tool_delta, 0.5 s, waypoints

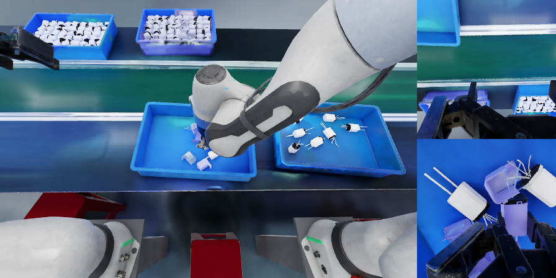R 9 632 313, -1 100 0, -36 0 -93, 30. L -351 269 305, -2 90 44, -100 -2 -2, 88. Camera 655, 2 89 46, 100 -2 0

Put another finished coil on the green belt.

R500495430500500499471 L500500500500500500501
